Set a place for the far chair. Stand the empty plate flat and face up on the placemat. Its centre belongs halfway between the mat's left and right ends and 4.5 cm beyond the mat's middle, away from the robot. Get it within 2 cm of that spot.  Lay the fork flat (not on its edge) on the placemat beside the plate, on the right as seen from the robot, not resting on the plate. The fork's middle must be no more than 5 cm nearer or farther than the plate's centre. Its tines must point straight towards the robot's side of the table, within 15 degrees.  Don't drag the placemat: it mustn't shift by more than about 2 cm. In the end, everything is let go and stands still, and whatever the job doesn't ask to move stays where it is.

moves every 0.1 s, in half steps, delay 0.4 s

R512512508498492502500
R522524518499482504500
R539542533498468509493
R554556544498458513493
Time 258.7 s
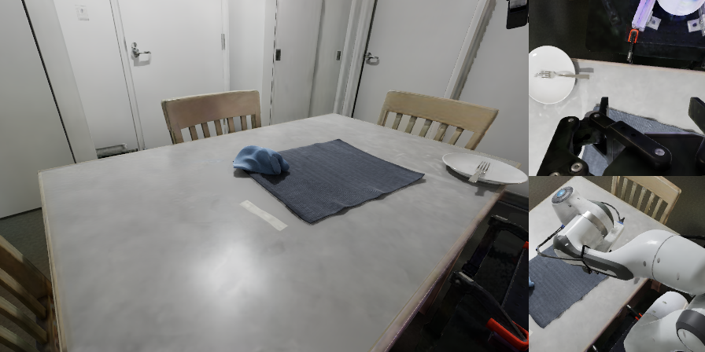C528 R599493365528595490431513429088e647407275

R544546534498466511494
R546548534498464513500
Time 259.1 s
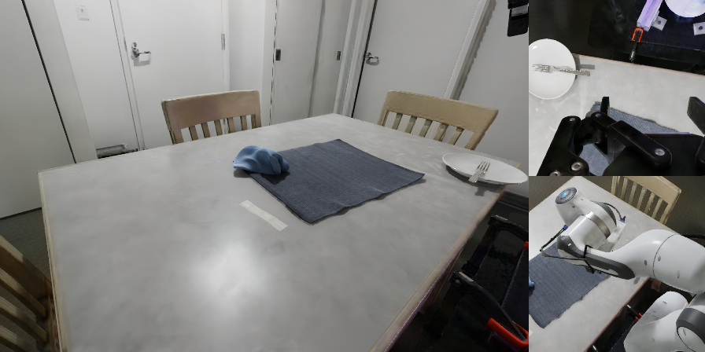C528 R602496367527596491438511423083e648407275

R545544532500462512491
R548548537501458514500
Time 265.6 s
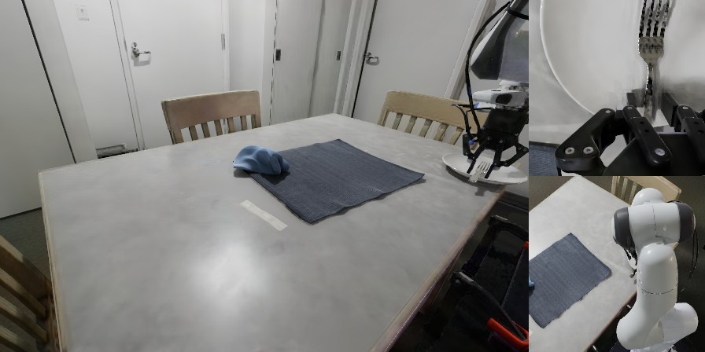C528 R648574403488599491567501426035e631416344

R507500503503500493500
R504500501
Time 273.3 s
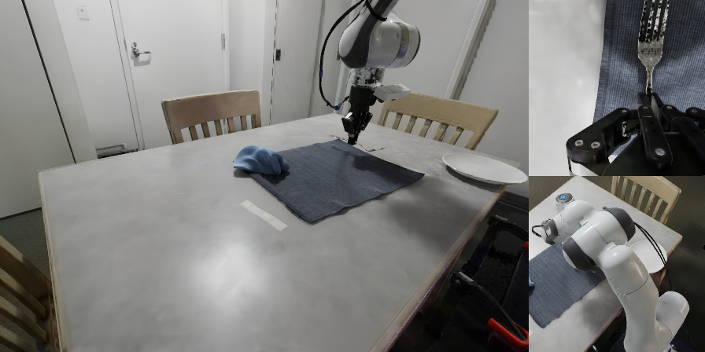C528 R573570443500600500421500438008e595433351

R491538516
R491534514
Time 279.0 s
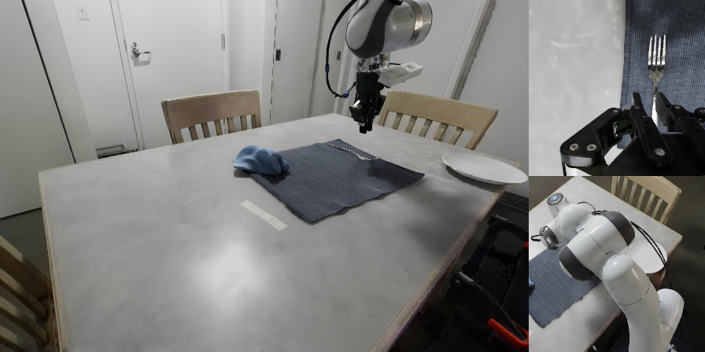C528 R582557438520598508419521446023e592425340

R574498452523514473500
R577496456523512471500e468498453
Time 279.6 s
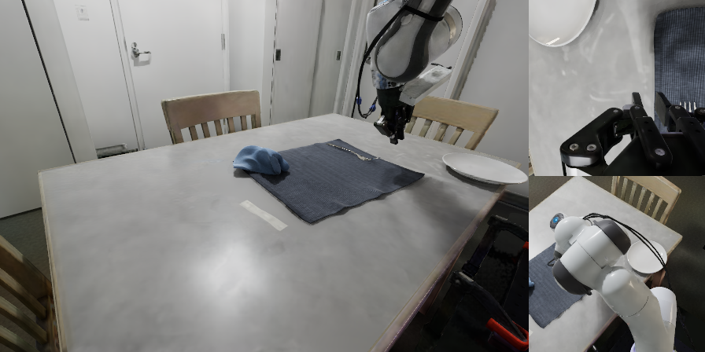C528 R600559425543589515422544456023e587422329

R573496475526508468500
R568494482527508470500
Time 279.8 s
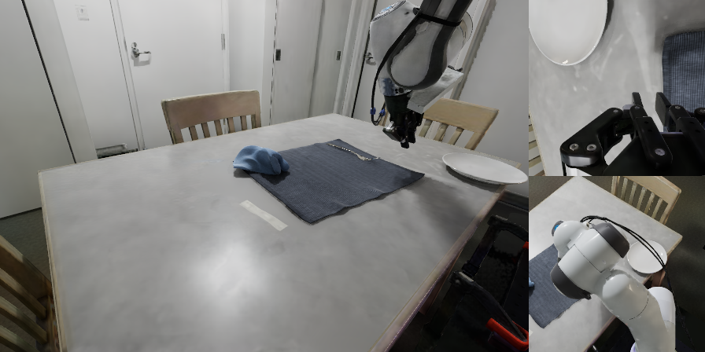C528 R606560420549586516424551460023e585421327

R558490492525506472500
R547488503524504477500
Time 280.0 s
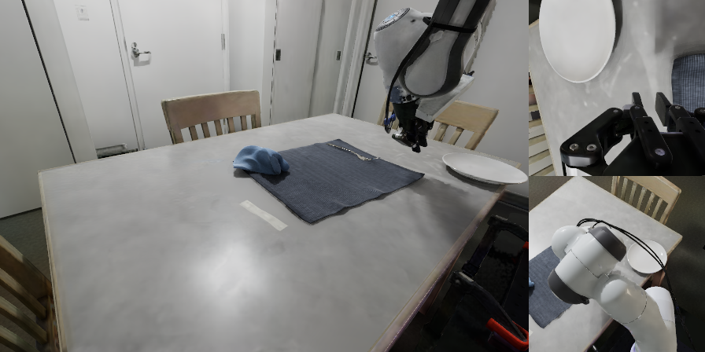C528 R612561415555582517427557464023e582422324

R533484514521502483500
R526482519520500486500
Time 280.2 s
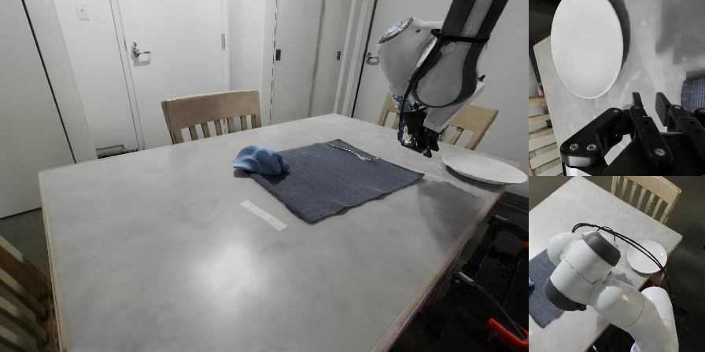C528 R618562410561577518430563467023e578424321

R520482520518500488500
R518482521516500489500
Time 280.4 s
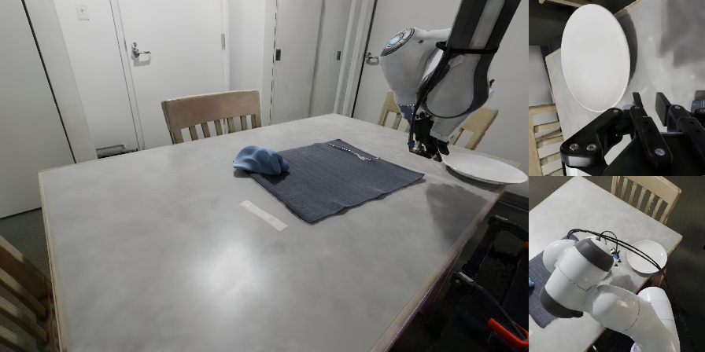C528 R623563407566573519433568471023e574427319

R515482522516500491500
R513480522516500491500
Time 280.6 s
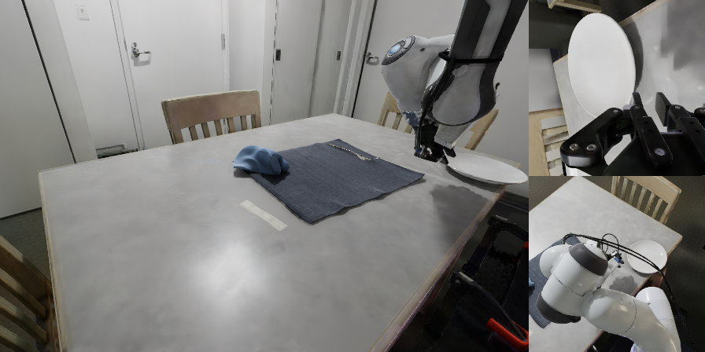C528 R626564405569570519436572473023e572429317

R513480522516500491500
R511480522516498491500
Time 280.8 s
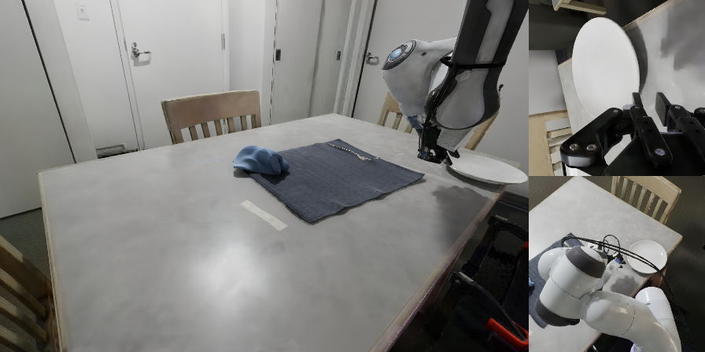C528 R628564404571568520437573474023e570431316

R507480525515498493500
R502480528515498495500
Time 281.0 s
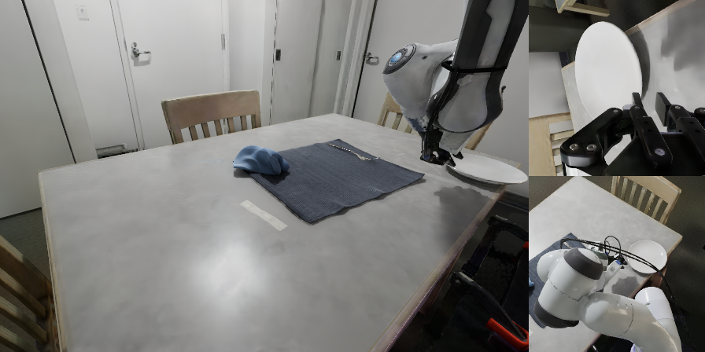C528 R629564403572566520438575475023e569432316

R496480531513498495500
R494480532514496497500
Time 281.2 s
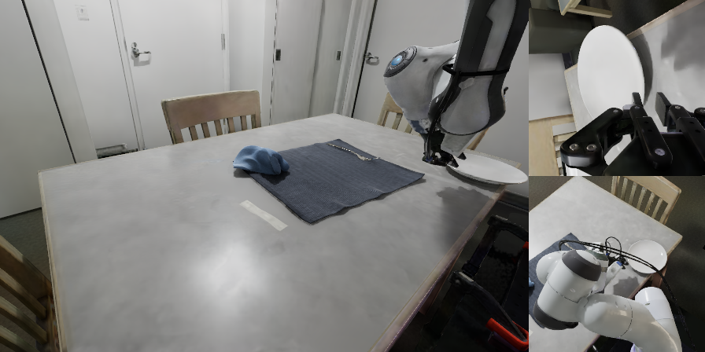C528 R630564402574565520439576476023e568433315

R492480532514496497500
R492480532514496497500
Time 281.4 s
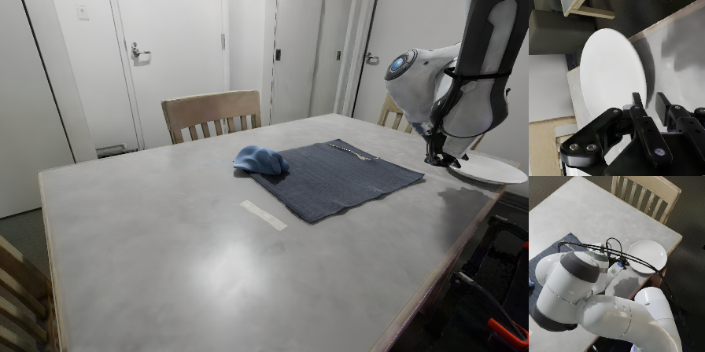C528 R631564402575564520440577477023e567433315

R495482527510498498500
R496488521508498498500e498504498
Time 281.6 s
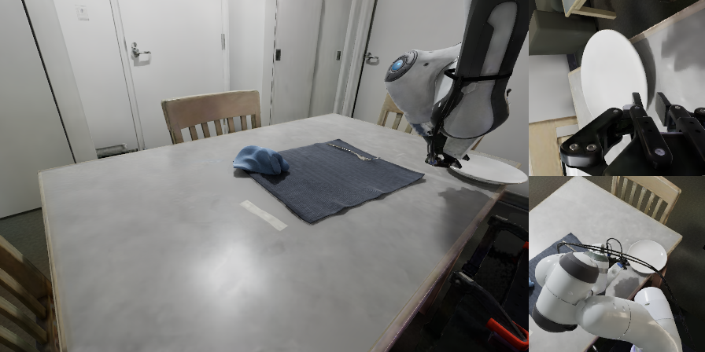C528 R632564402575563520441577477023e567434314

R497494515
R498498511
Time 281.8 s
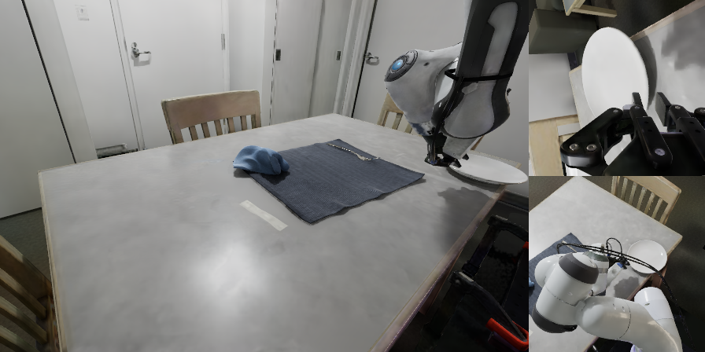C528 R632563403575563522441578478023e566434314

R499500504
hold
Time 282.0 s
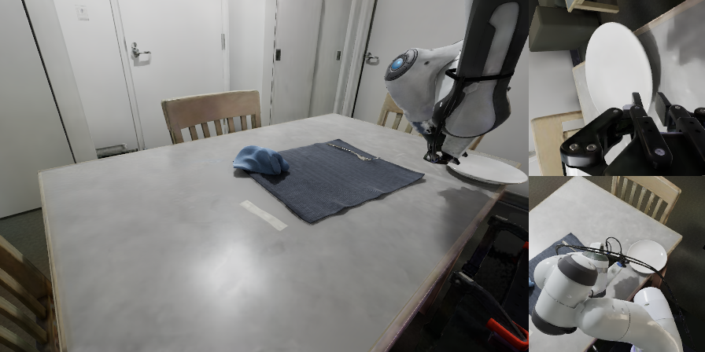C528 R631562404575562524441579480023e566435313

hold
hold
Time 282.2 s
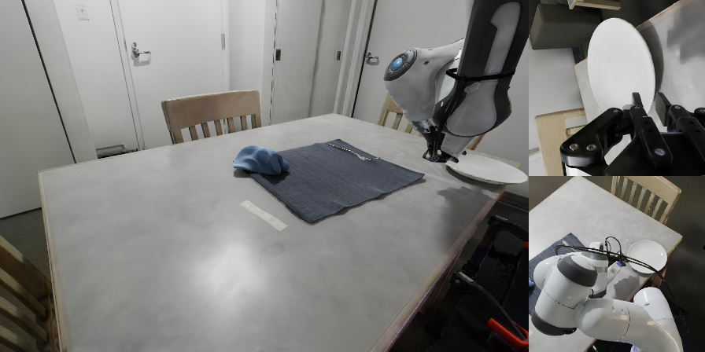C528 R631561405575561525442579481023e565435313

hold
R504520501
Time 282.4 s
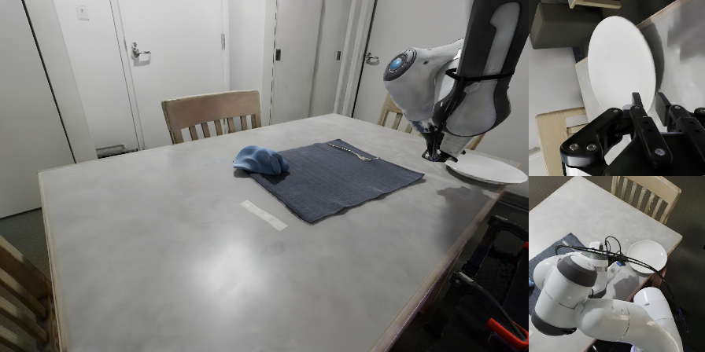C528 R631561406575561525442579481023e565435313

R509538502
R515552505
R522558508
R529552511
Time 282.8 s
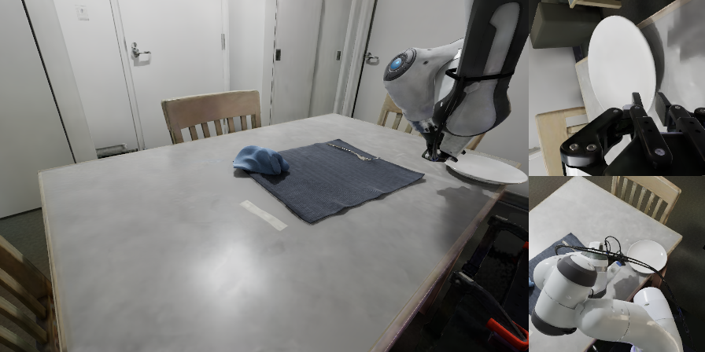C528 R631561406575561525442579481023e565435313

R529544511
R522532510
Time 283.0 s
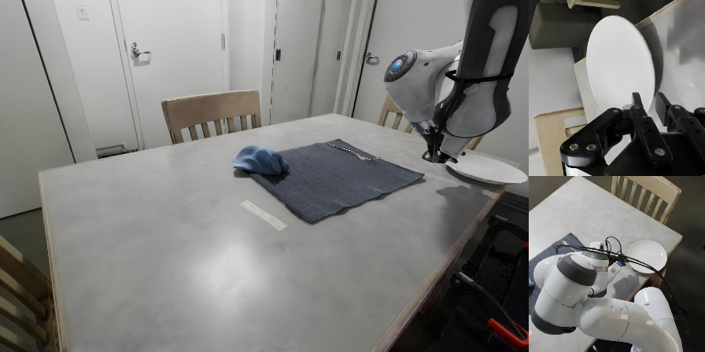C528 R632563406575561525441579481023e565436315

R518526507
R513522505
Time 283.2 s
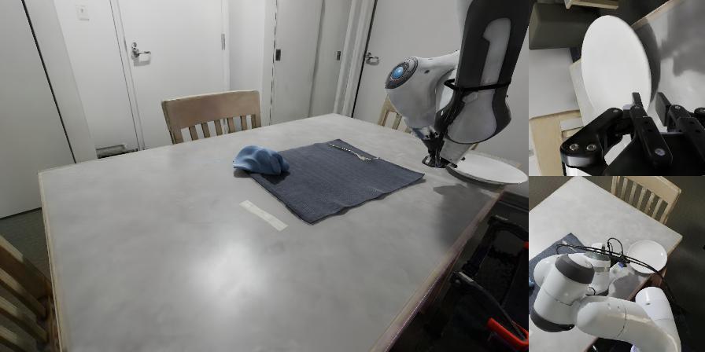C528 R633567406575562525441579481023e564439317

R511520504
R513520504
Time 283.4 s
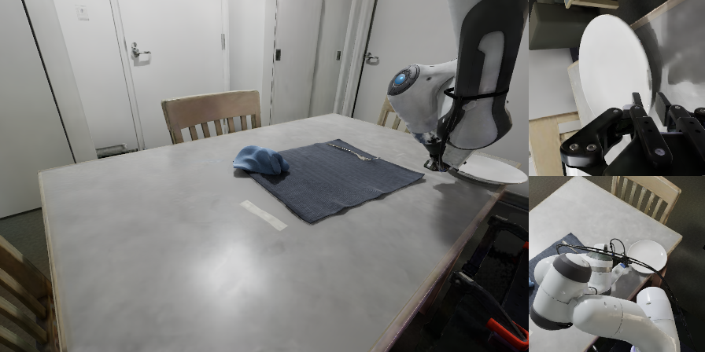C528 R636569407575561525442579481023e563442320

R513520504
R513520504
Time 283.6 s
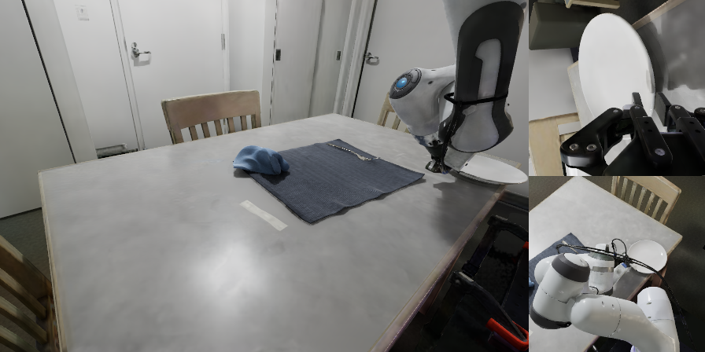C528 R638570408575561525442579481022e562444321

R509516502
R504514501
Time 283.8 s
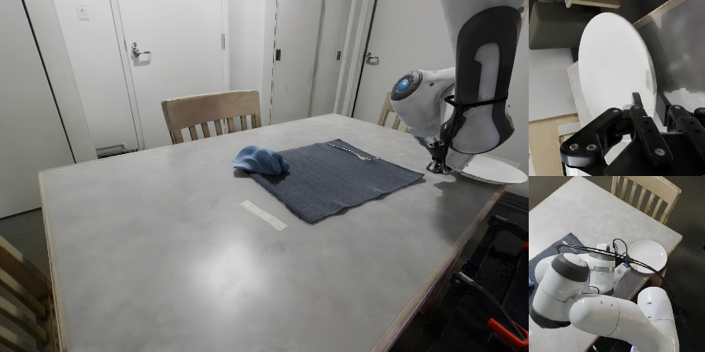C528 R639571408575561525442579481022e562445322

R502512500
R500510498
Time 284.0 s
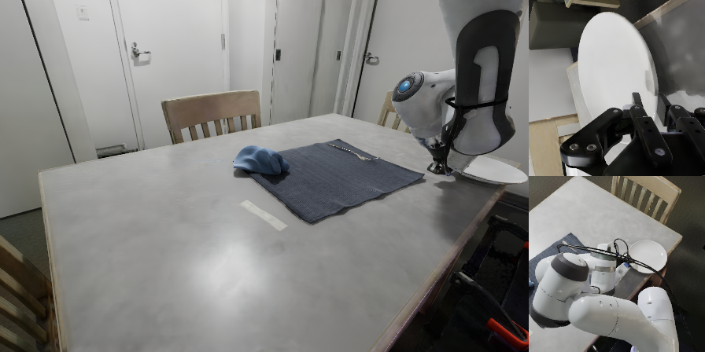C528 R640572409575561525442579481022e562446323

R500510498
R500510498
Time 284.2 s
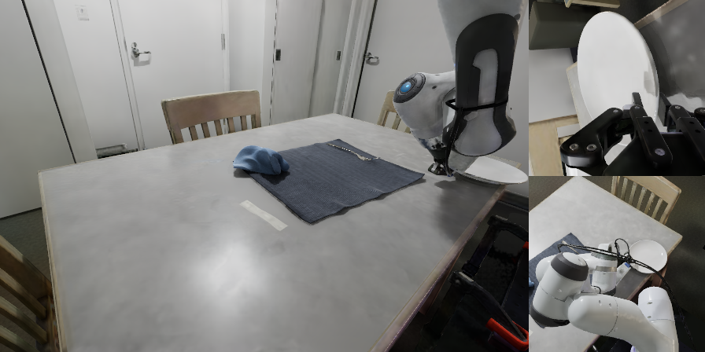C528 R641572409575561525442579481022e561446324

R498508498
R498506498
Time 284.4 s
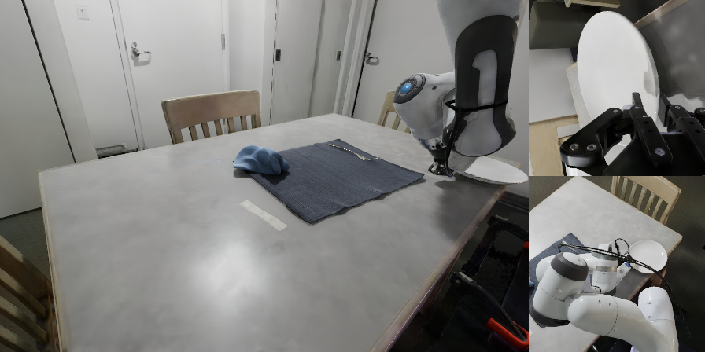C528 R641573409575561525442579481022e561447324

hold
hold
hold
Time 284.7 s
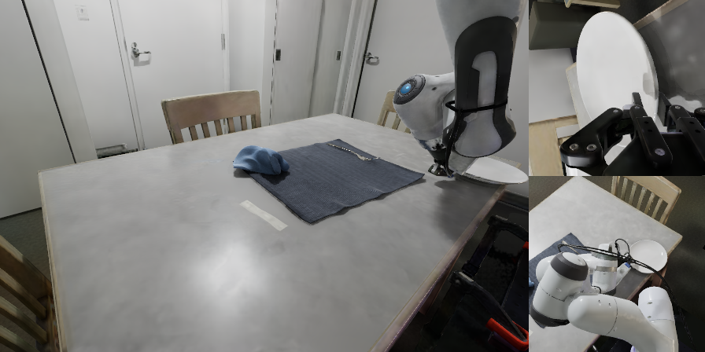C528 R641573409575561525442579481022e561447324

hold
R500500500500500500489
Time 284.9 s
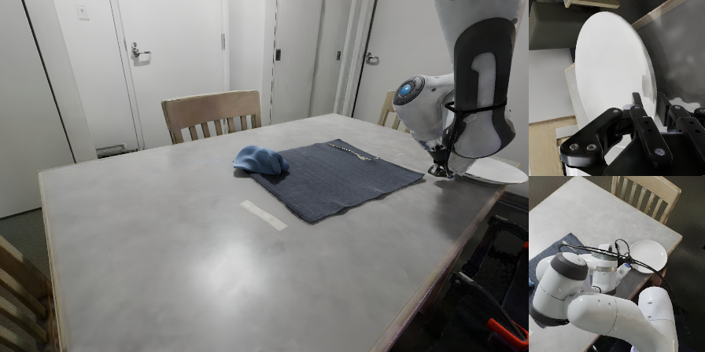C528 R641574409575561525442579481022e561447325

R498502498500500500489
R498504498500500500480
R498504498500500500489
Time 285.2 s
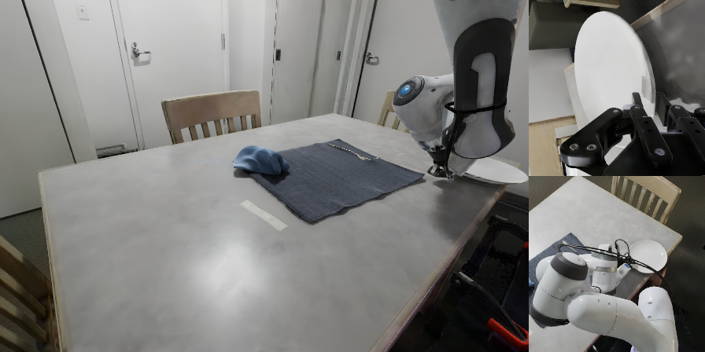C528 R641574409575561525442579481022e561447325

R498502500500502500491
R500502500500502500493
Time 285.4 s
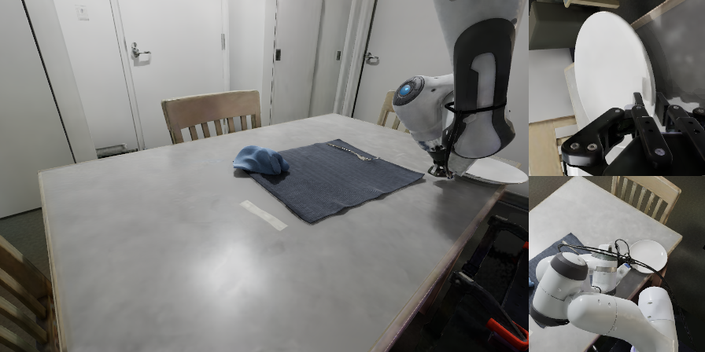C528 R641574409575561525442579481015e561447325

R500474500501502496493
R500446500500502492493
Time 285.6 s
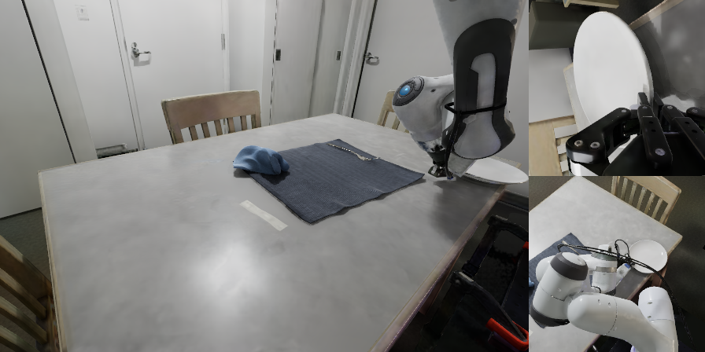C528 R640574409575561525442579481008e561447325

R492402500504498487493
R481364496505496483493
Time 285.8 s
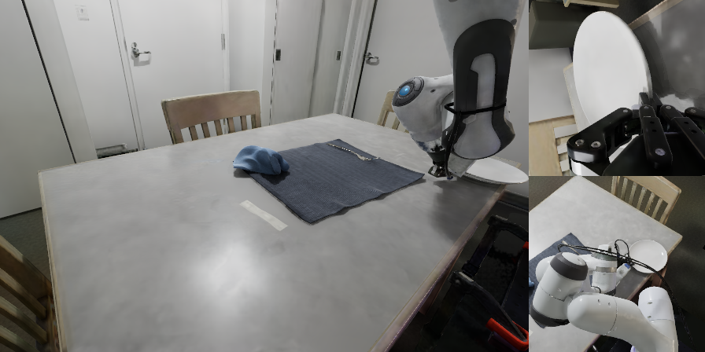C528 R640574409575561525442579481007e561447325

R453374487503486485494
R431398473500482488494
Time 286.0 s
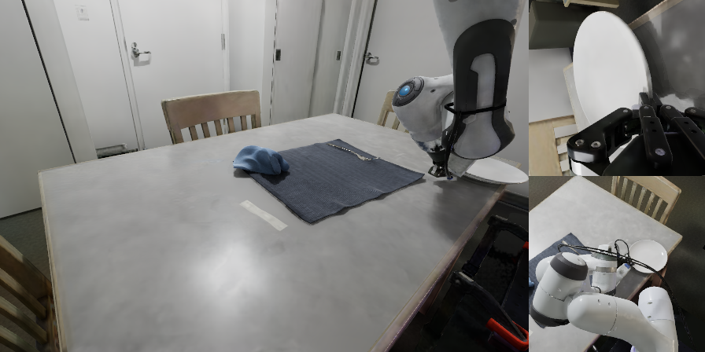C528 R640574409575561525442579481007e561447324

R420426465496476491494
R446450466494484493494
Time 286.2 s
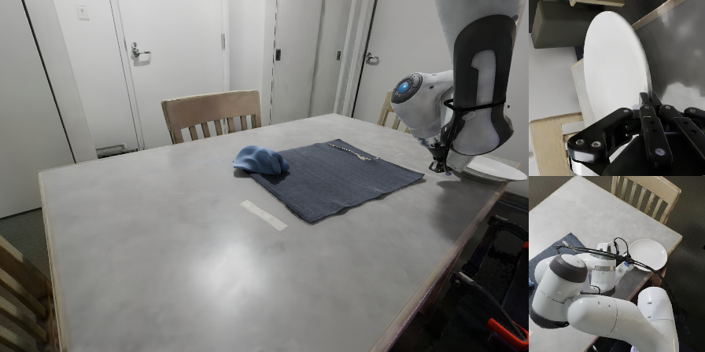C528 R640569411577558527445581483006e561446321

R447464472494482493494
R444472477495480495494
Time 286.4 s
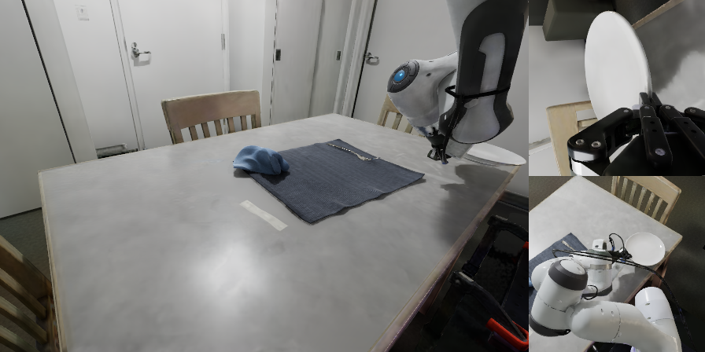C528 R636560413577555532448584483006e560443314

R431476481495476495494
R443478483495480497494
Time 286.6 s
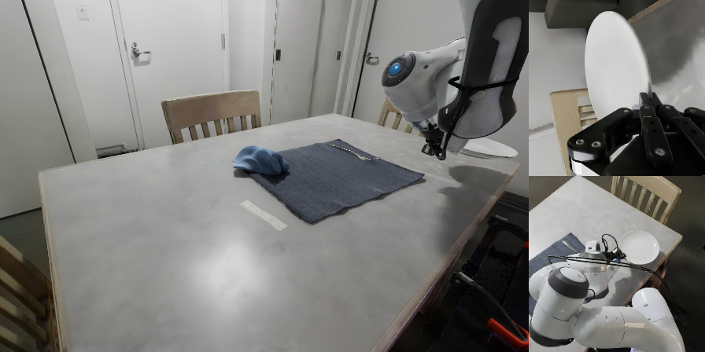C528 R628556411576554537450584480006e561440307

R436480484497478496494
R432480485497476496494
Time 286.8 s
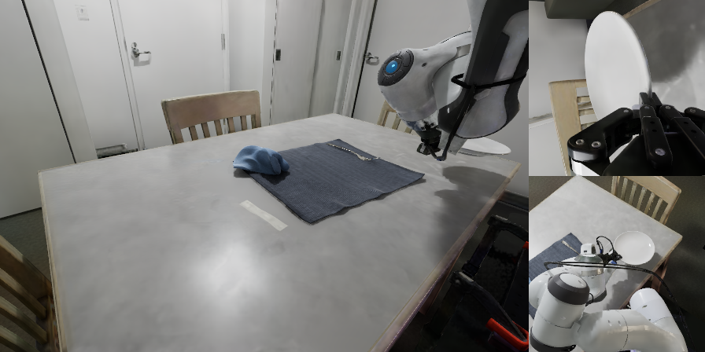C528 R624555410574553541452585477006e561439302

R422480485498472498494
R438480488498478498494
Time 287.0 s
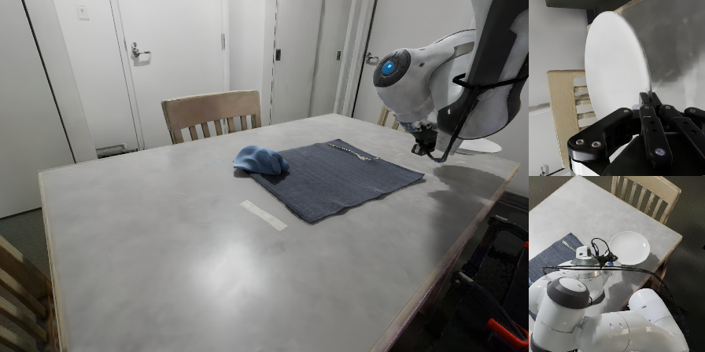C528 R618555410572553545454585474006e560439299

R434480489500478498494
R431480491500476498494
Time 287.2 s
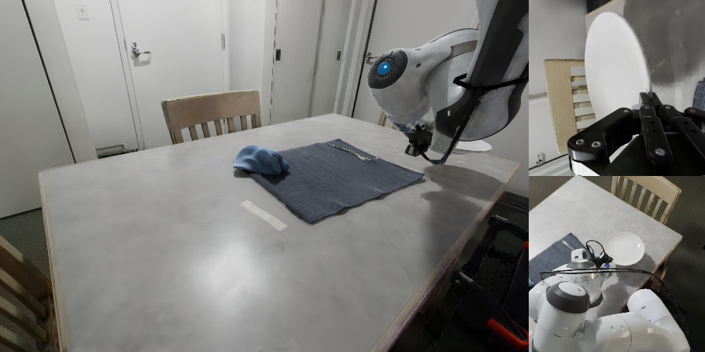C528 R612555409569553549456585471006e561439295

R419480494500472498494
R436478497502478498494
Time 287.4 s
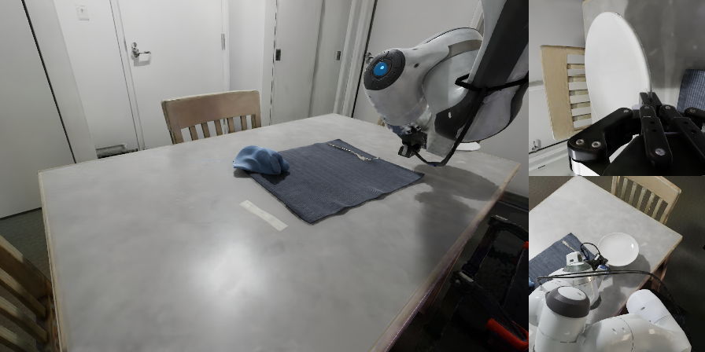C528 R606555408566553554458585467006e561439292

R430476498504476497494
R425476501504474497494
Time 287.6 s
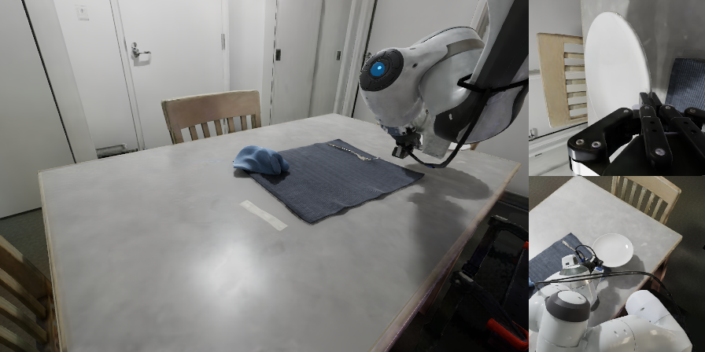C528 R600556408563553557460585464006e561439289

R415476503504470497494
R432474506505476495494
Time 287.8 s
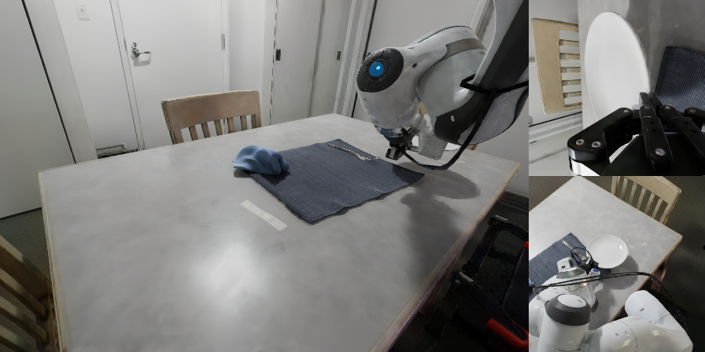C528 R594556407558554561462584461006e561439286

R430474508507476494494
R424474509507474494494
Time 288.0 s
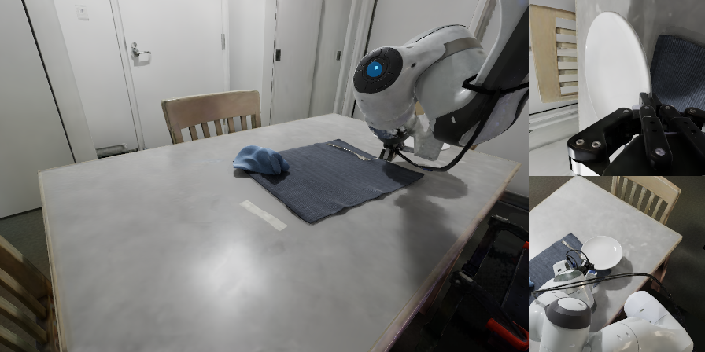C528 R589556406554555563464584458006e562439284

R412476508507470496494
R428476508507476494494
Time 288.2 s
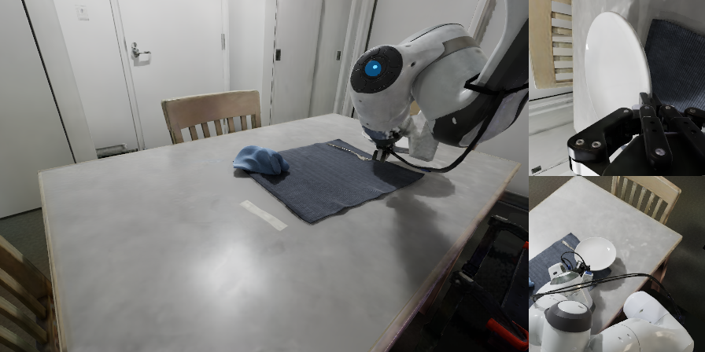C528 R582557405550556567467583455006e562439282

R426476507507474494494
R420476508507472494494
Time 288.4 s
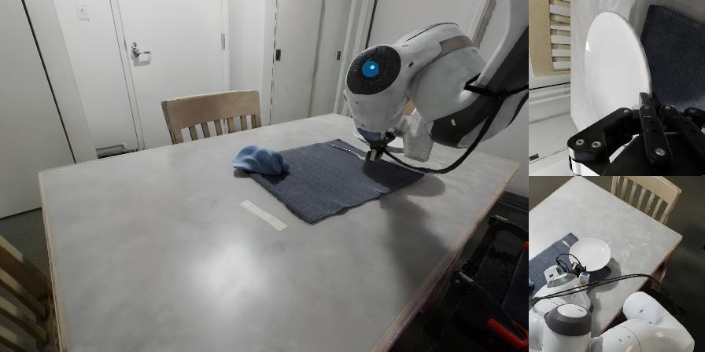C528 R577557405546555569469583454006e562440280

R407478506505468497494
R426476509507476496494
